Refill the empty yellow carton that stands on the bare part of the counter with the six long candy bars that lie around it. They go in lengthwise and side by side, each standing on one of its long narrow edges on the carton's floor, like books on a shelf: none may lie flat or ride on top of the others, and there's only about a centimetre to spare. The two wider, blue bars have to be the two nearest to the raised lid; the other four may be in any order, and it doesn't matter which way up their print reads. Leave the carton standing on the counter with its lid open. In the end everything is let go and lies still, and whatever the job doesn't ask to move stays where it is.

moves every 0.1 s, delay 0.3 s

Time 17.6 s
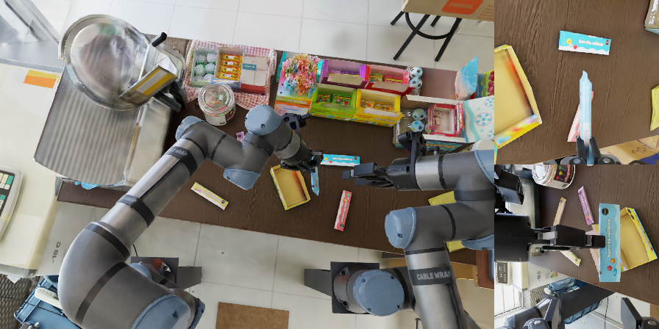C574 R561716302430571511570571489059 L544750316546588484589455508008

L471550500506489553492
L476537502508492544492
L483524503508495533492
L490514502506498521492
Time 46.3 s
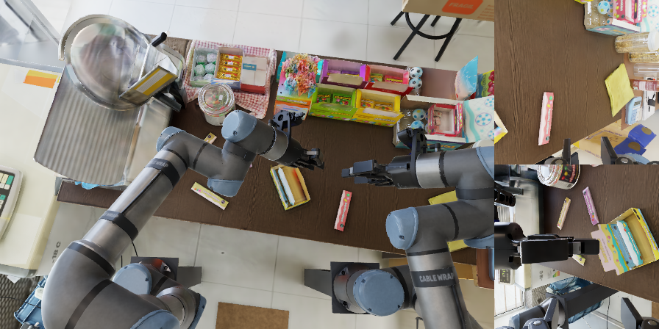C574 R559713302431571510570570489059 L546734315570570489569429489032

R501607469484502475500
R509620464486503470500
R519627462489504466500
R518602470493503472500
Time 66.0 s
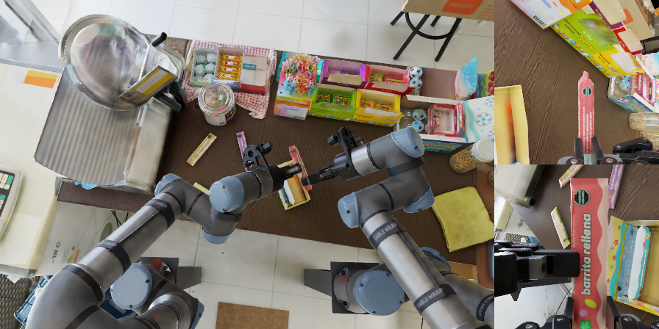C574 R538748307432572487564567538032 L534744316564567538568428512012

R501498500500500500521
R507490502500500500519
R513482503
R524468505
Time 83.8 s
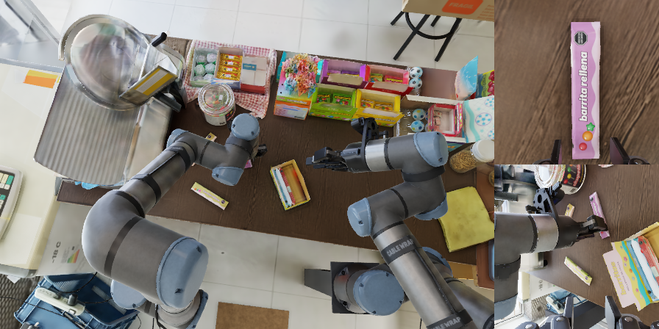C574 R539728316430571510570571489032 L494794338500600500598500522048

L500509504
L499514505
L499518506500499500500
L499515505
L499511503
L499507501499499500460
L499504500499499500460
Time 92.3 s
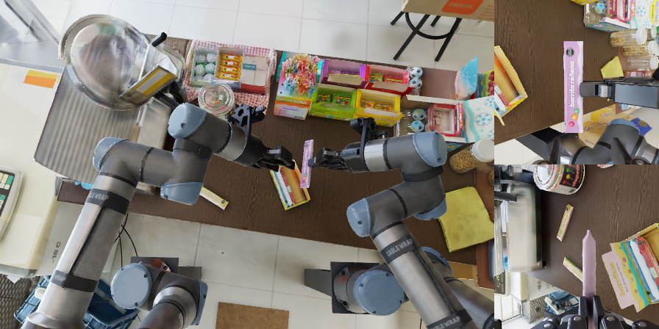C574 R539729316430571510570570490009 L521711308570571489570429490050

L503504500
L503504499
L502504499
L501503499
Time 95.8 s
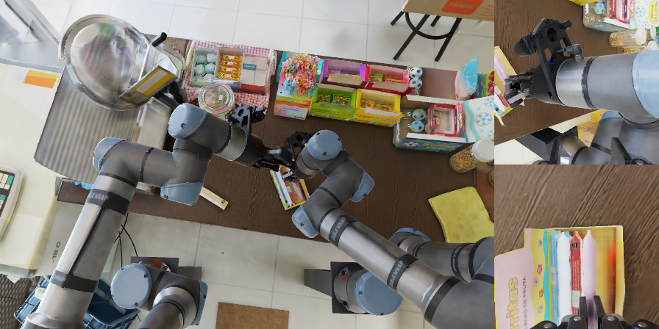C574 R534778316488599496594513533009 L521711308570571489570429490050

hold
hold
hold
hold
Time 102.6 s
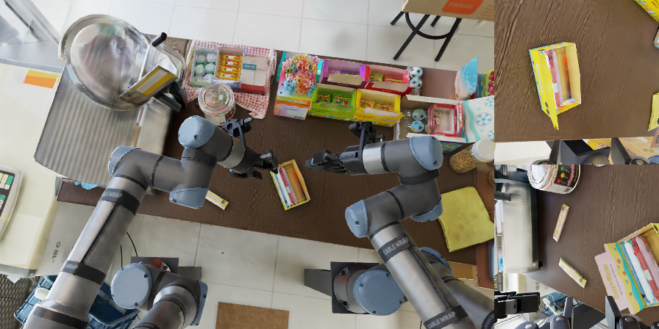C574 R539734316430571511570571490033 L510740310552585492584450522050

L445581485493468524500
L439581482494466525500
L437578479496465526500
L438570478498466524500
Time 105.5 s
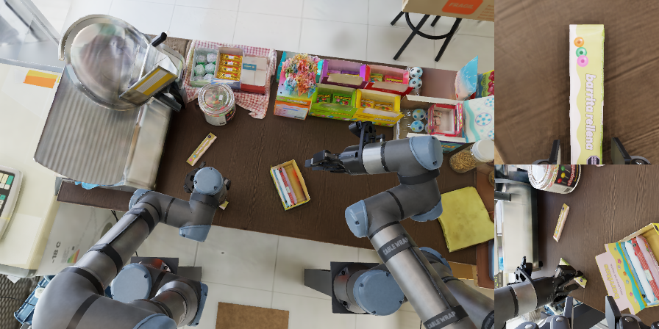C574 R539734316430571511570571490033 L470797301500600500553500585050

L500499500500500500464
L500499500500500500470
L500480500500500500470
L500461500500500500470
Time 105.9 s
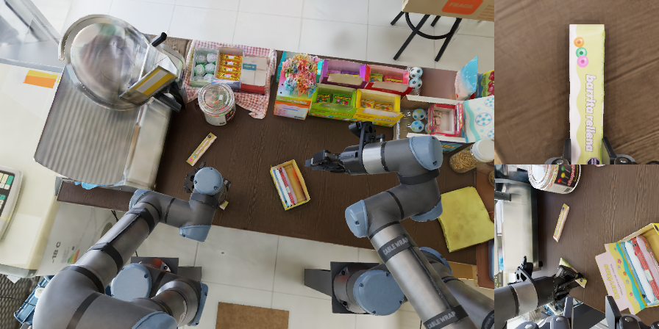C574 R539734316430571511570571490033 L470798301500600500553500585030

L510445502502505497490
L519436503503509494490
L530440503505515490490
L539447503506520487490
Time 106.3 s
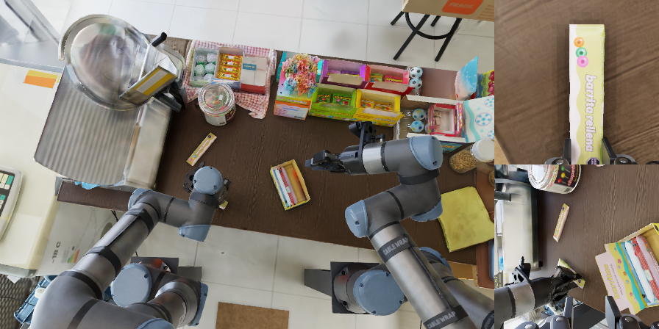C574 R539734316430571511570571490033 L470794301500600500553500585030

L544454503508523484490
L548459504508525483490
L550462504509526482490
L551463505509526482490
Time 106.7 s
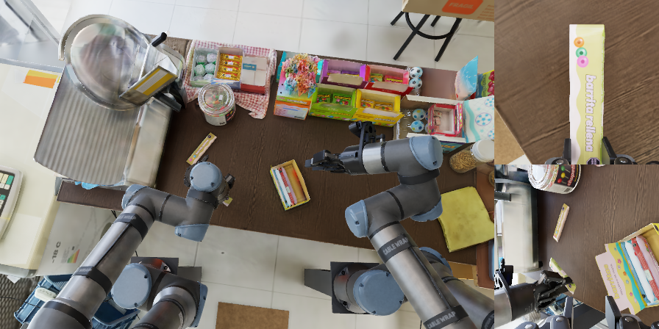C574 R539734316430571511570571490033 L476780302508600502561493579030

L551463505509526482490
L551463505509526482490
L551463505509526482490
L551464505509526482490
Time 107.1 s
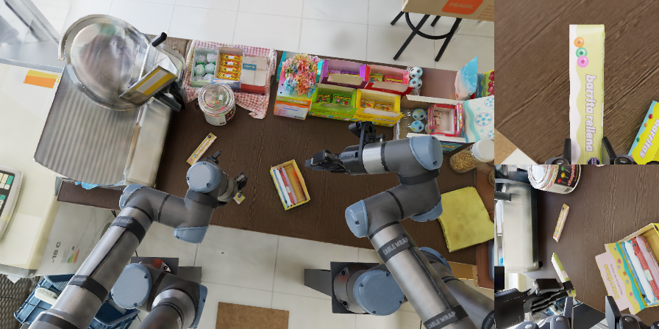C574 R539734316430571511570571490033 L488772303523597506574479563030

L551464504509526482490
L551464504508526482490
L551464504508526482490
L551464504508526482490
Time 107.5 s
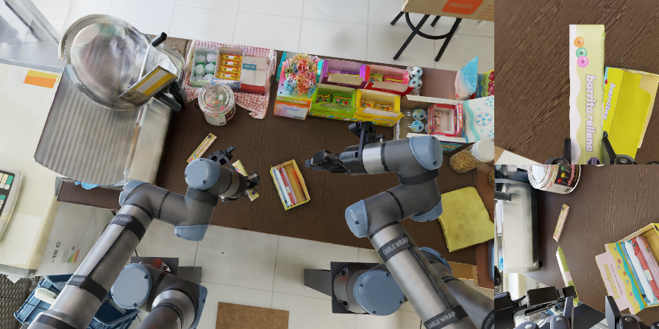C574 R539734316430571511570571490033 L500763304539592506582463544031

L551464504509526482490
L551464504509526482490
L551464504509526482490
L551464504509526482490
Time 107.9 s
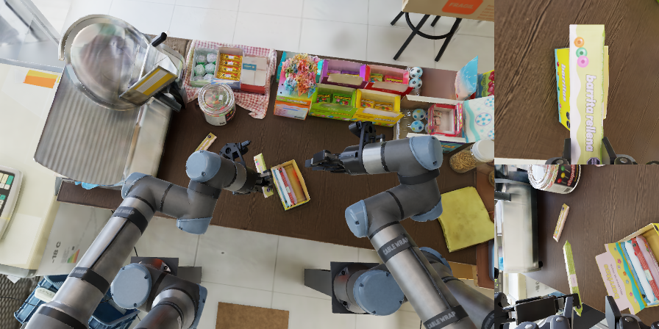C574 R539734316430571511570571490033 L512755305553585502582448523031

L549462502507522485490
L548461500506518488490
L541465498504512492490
L534469497503507495490
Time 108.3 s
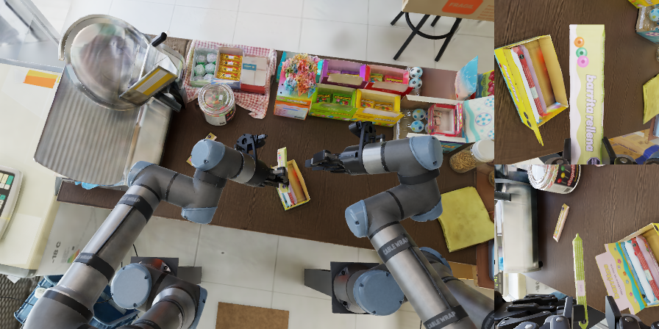C574 R539734316430571511570571490033 L524747306565576495576435502031

L524478497501504497490
L515486497
L509491498
L505495499
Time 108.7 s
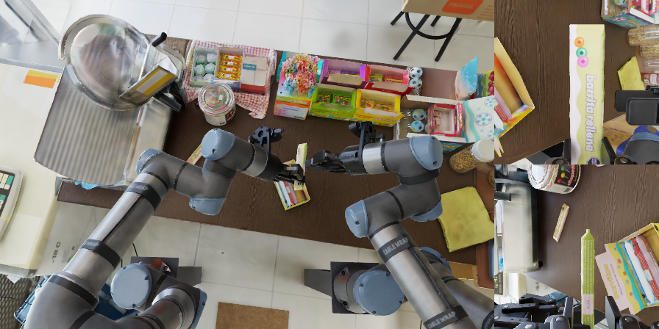C574 R539734316430571511570571490033 L534738306569571490571430491031

L503497499
L502498499
hold
hold
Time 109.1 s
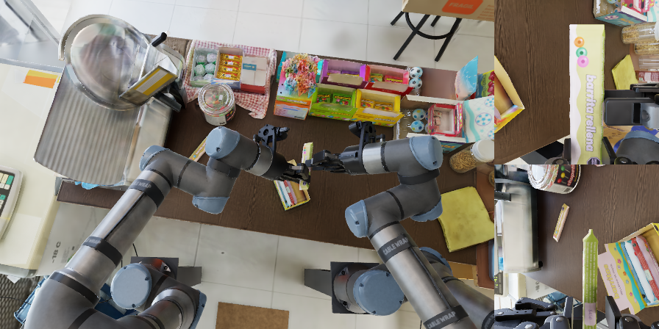C574 R539734316430571511570571490033 L537736306570571489570429490031

hold
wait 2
R500500500500500500468
R500500500500500500468
R500500500500500500468
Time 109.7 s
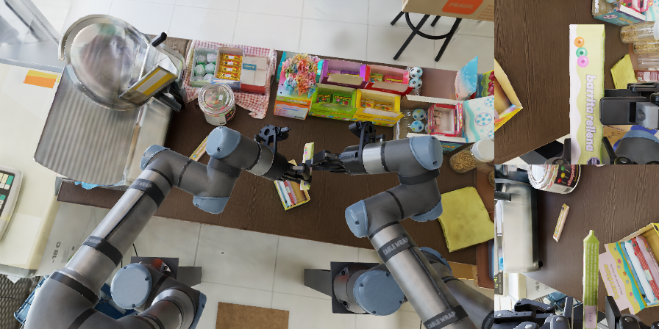C574 R539734316430571511570571490033 L537735305570570489570429490031

hold
R500500500500500500479
R499499500500500500489
R499499500500500500489
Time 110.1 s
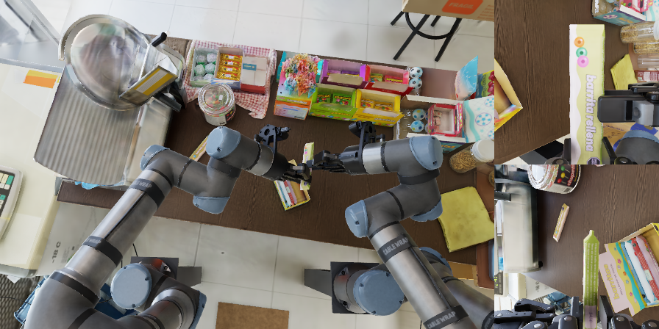C574 R539734316430571511570571490017 L537735305570570489570429490031

R499499500500500500489
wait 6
L499500500500500500520
L499500500500500500520
L498499500500500500520
L498498501500500500520
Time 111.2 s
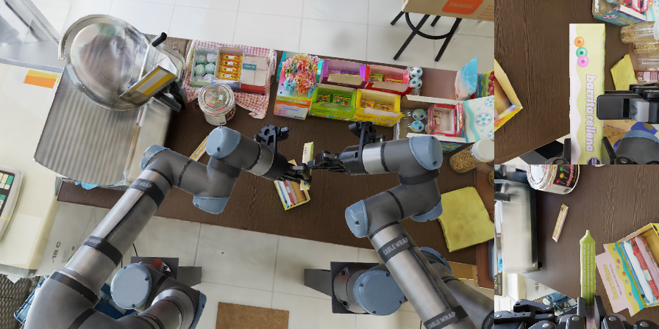C574 R539734316430571511570571489012 L537735305570570489570429490031

L492491501500500500516
L487485502
L478472504
L470462505
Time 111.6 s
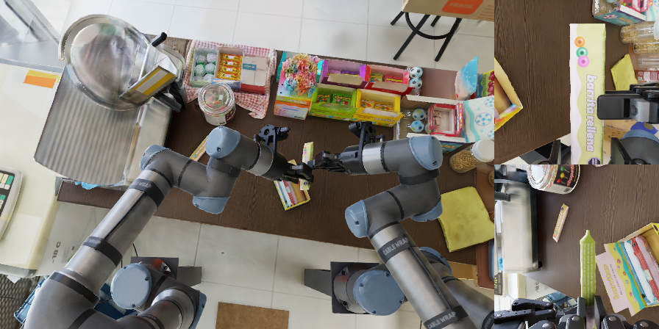C574 R539734316430571511570571489012 L537735305570570489570429490050

L463453507
L458446507
L455443507
L453440507
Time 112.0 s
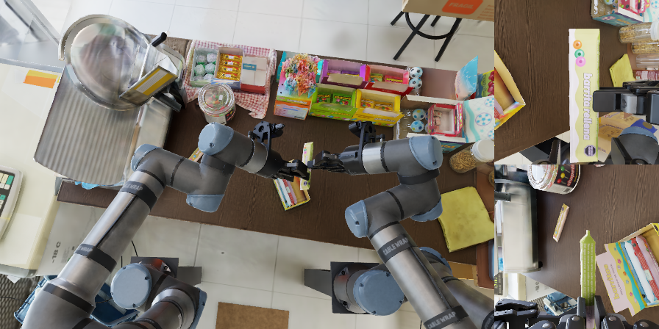C574 R539734316430571511570571490012 L532730306570571489570429490051

L464454505
L475468503
L486481501
L493490501
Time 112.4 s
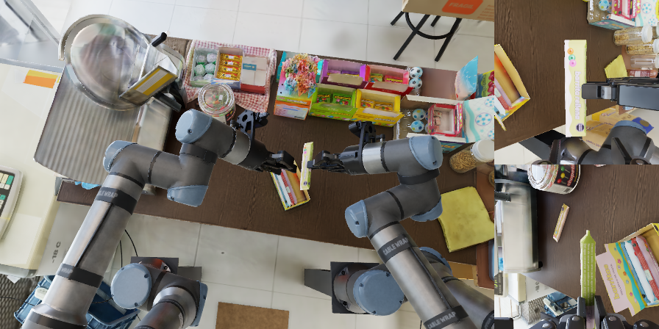C574 R539734316430571511570571490012 L522717308570571489570429490051

L496495501
L498498501
hold
hold
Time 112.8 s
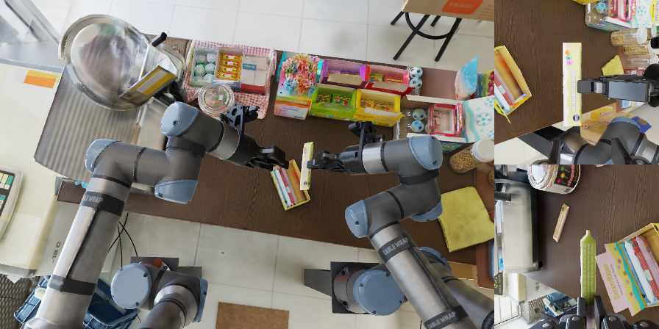C574 R539734316430571511570571490012 L517711308570570489570429490051

hold
L502501500
L501501500
L501502499
L501502499
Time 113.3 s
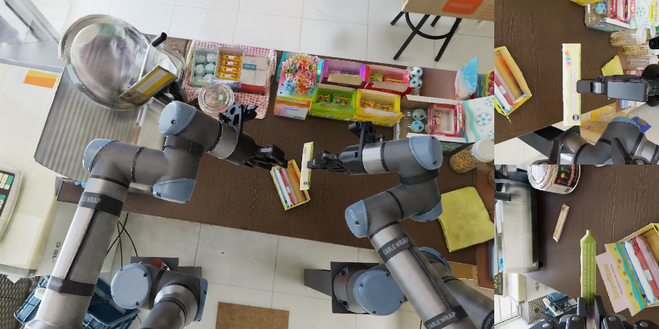C574 R539734316430571511570571490012 L516710309570570489570429489051

L501502499
hold
hold
hold
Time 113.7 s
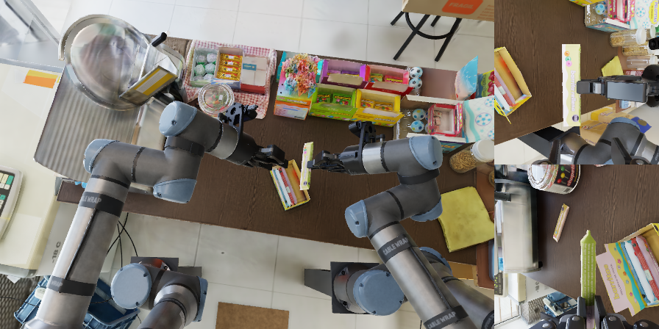C574 R539734316430571511570571490012 L517710309570570489570429489051

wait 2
R499506501500499498490
R496522503499496492490
R492546504499492482490
R489570505499486472490
R488589504501479463490
R490600502502473456490
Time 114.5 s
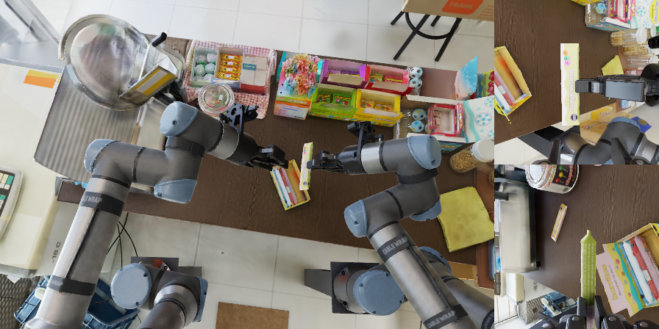C574 R539736316432572510572569490012 L517711308570570489570429489051

R494600500504469453490
R497591499505467454490
R500575499506469459490
R501555499505475468490
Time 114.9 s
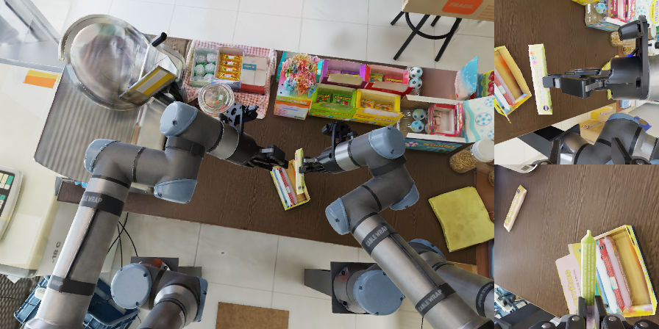C574 R536759317458591500591542505012 L517711308570570489570429490051

R501534500504483479490
R501519500502490488490
R500509500501494494490
R500504500501497497490
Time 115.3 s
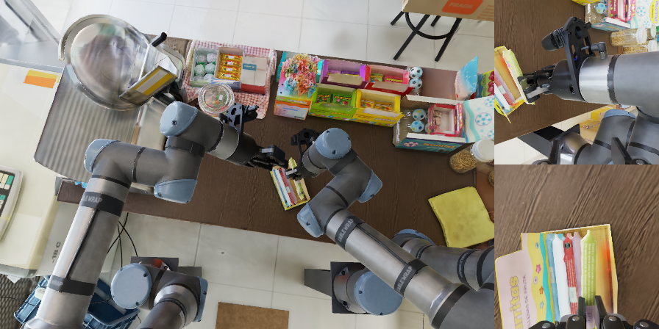C574 R536775316487599497595513527012 L517711308570570489570429490051

hold
hold
hold
hold
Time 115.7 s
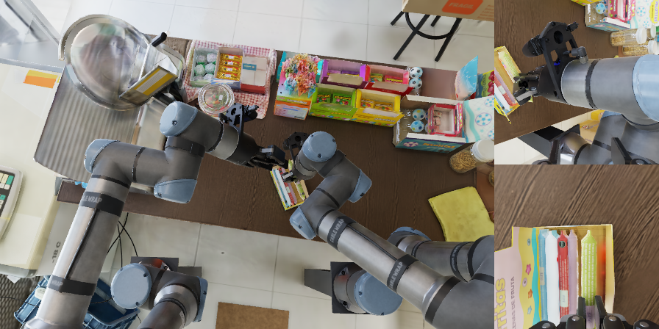C574 R536778316495600498594506533012 L517711309570570489570429489051

hold
hold
R500506500
R500512500
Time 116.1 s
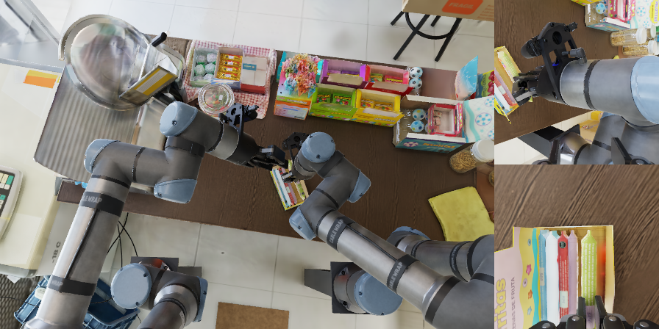C574 R536779316496600499594505534012 L517711309570570489570429489051

R500518501
R499521501
R500520501
R499518500
R499516500
R499517500
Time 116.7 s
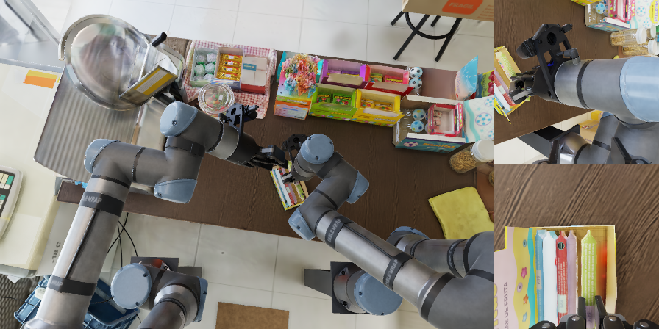C574 R536782316496600499594505534012 L517711309570570489570429489051

R498518500
R497516499
R496513498
R495509498
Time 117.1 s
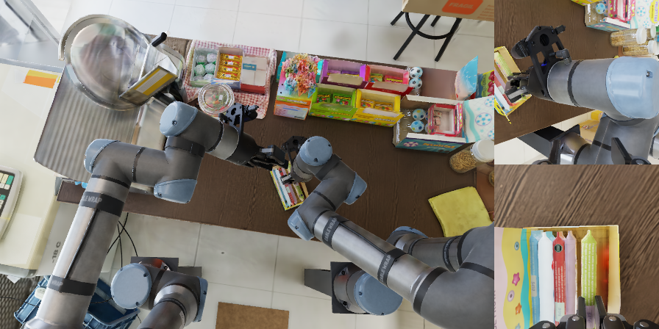C574 R536787316495600499594505534012 L517711309570570489570429489051

R494505498
R495502499500500500514
R496501499500500500506
R498500500500500500506
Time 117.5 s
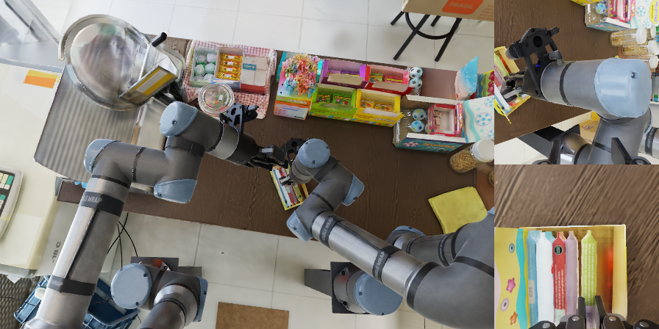C574 R535790316495600499594505534012 L517711309570570489570429489051

R498500500500501500506
hold
hold
hold
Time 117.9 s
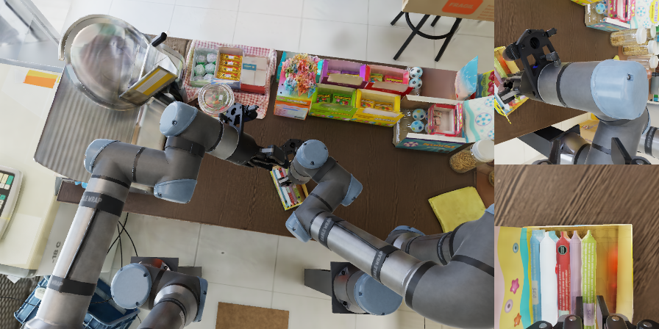C574 R534790316496600498594505534020 L517711309570570489570429489051

hold
hold
hold
hold
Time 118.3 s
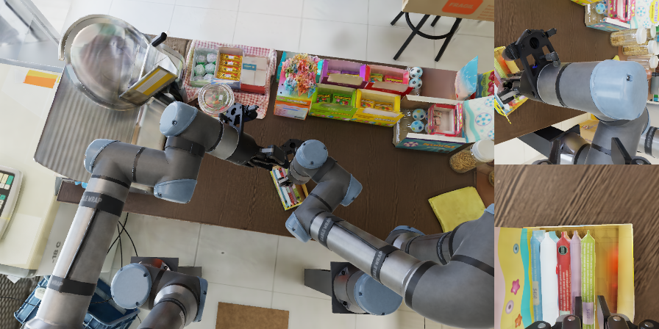C574 R534790316496600498594505533017 L517711309570570489570429489051

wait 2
R501493500
R501486500
R503463501500499500515
R505443501500499500515
R507426502500501501515
R508415502500503502515
R508415500499507509505
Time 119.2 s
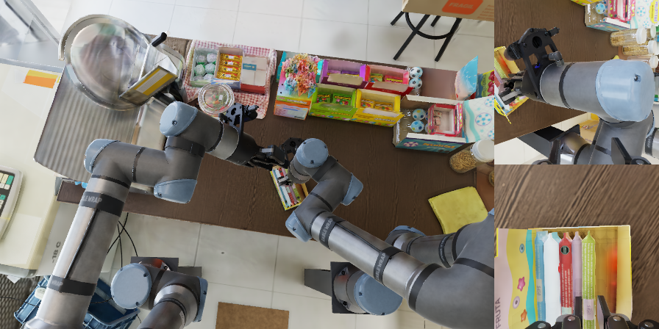C574 R534787316496600498594505533017 L517711309570570489570429489051

R508418499499511516500
R507424498498514521500
R507428498498516525500
R506431498498517527500
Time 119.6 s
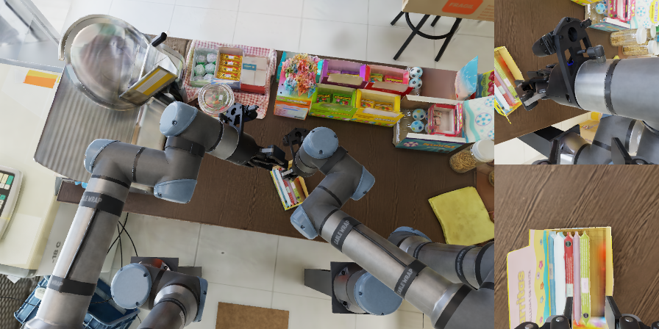C574 R535768317493600499595507531033 L517711309570570489570429489051

R506433498497517528500
R505434498497518528500
R505434499497518529500
R505434499498518529500
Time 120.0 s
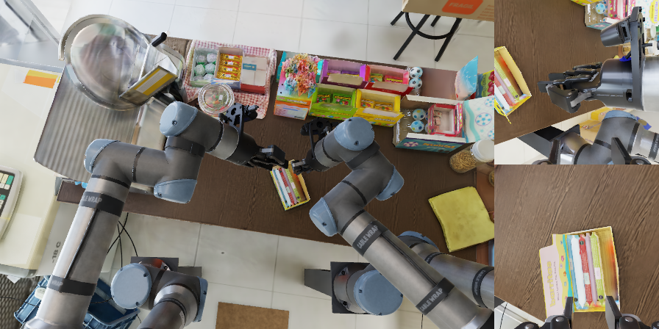C574 R537751316474596499595526519033 L517711309570570489570429489051

R506433499498518529500
R506433499498517529500
R506434498497517528500
R505450498498513521500
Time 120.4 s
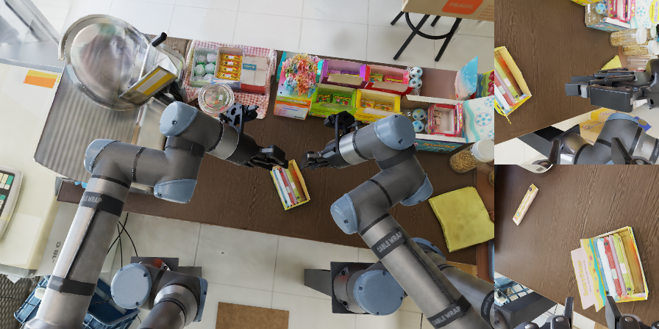C574 R538735316451587502587549504033 L517711309570570489570429489051

R504466498498509515500
R503481499499505508500
R502491499500503504500
R501496499
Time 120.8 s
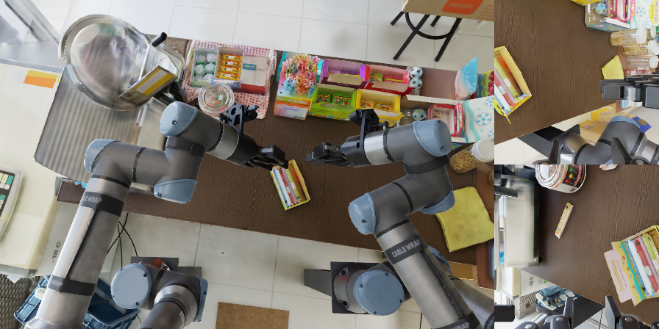C574 R539720316434575509574567492033 L517711309570570489570429489051

hold
hold
hold
hold
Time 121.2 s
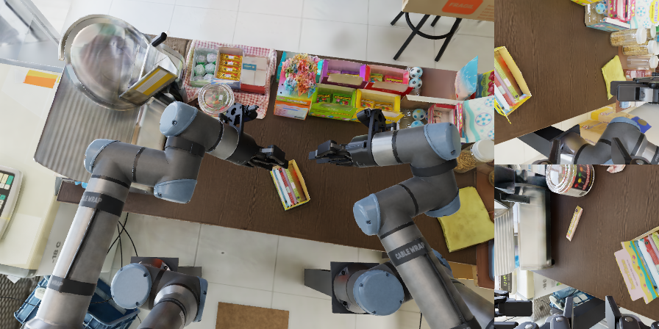C574 R539716316430571511570570490033 L517711309570570489570429489051

L496508505502500502500
L485529520506502506500
L466561541511505513500
L443596562517509521500
L448585554514508519500
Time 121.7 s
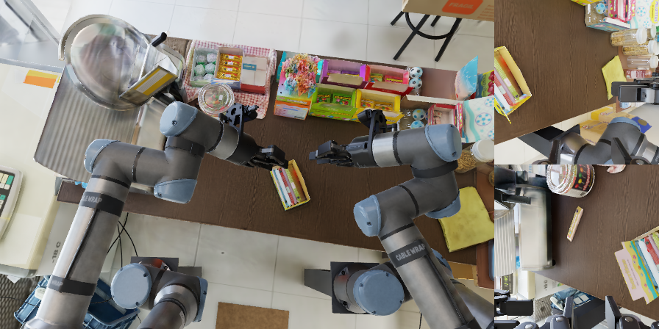C574 R539716315430571511570571489033 L517711309570571489570429489051

L428608563516512524500
L443581546512509519500
L421603551514513525500
L438579537510510519500
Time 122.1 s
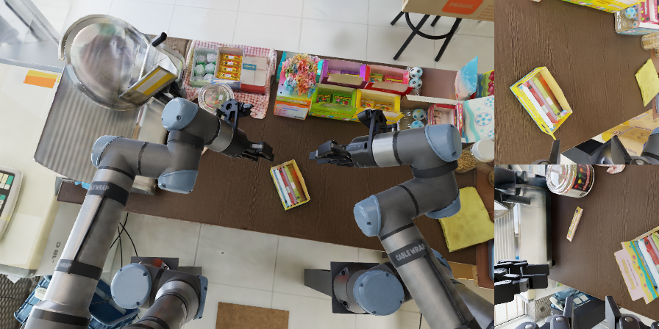C574 R539716316430571511570570489033 L507729320559580494578441478051

L415599541511515525500
L433575529508512520500
L412591529507516525500
L398597524506518529500
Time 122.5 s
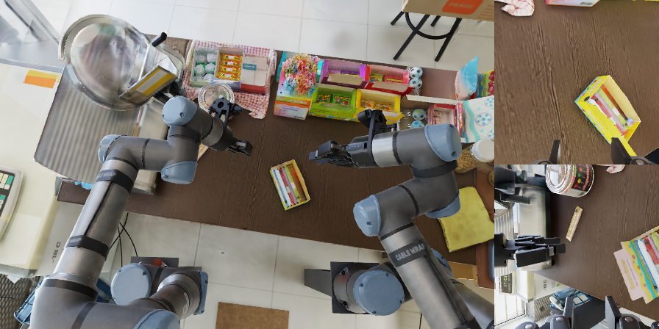C574 R539716316431571511570570489033 L490751332543590498584459465051

L415579517504515524500
L411577511503516525500
L419566504501515522500
L432553501500512519500
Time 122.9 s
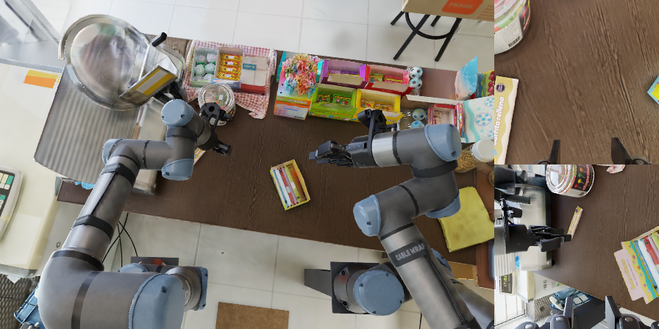C574 R539716316431571511570570489033 L470773339524597500585479452051

L452537500499509513500
L470522499499505508500
L484512500500503504500
L492506500
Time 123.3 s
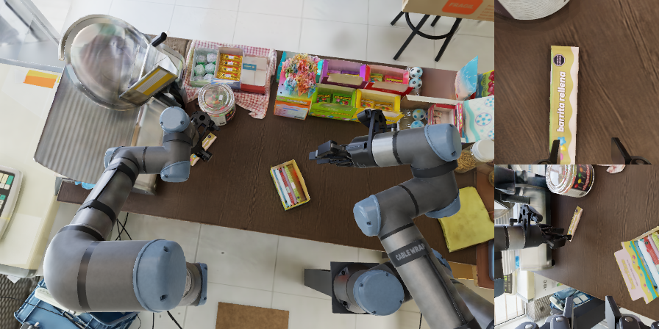C574 R539716316431571511570570489033 L451789341505600500581496441051

L496503500
L498501500
hold
hold
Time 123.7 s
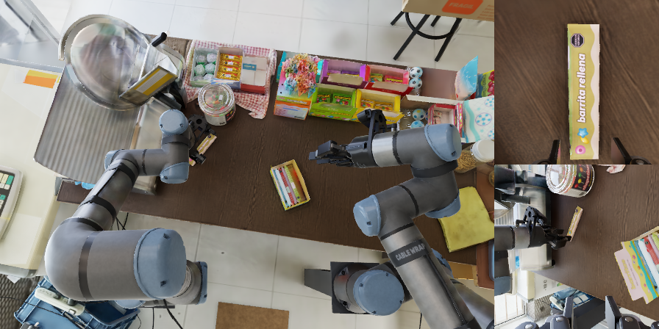C574 R539716316430571511570570489033 L446793341500600500579500439051

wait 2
L502504501
L503509502
L504514503500499500500
L505517504
L505514503
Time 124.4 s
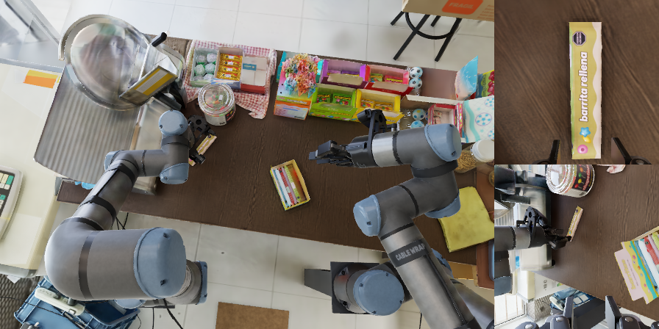C574 R539716316430571511570570489033 L445794341500600500579500438051

L504510502
L502505501499499500460
L502502500499499500460
L501501500500500500460
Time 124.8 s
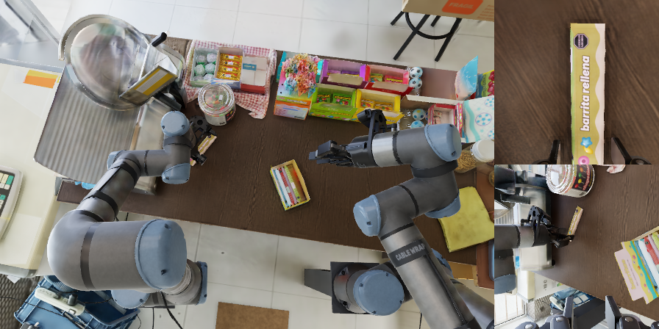C574 R539716316430571511570570489033 L446798342500600500579500439051

hold
L501499500500500500463
L500499500500500500468
L500480500500500500468
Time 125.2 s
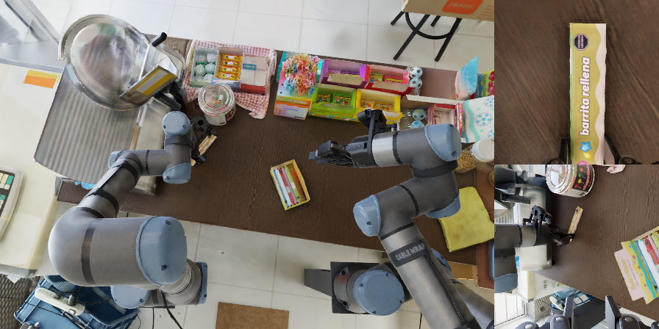C574 R539716316430571511570570489033 L446798342500600500580500440034

L500461500500500500468
L510444496499498498490
L519434492498497495490
L536435485497494491490
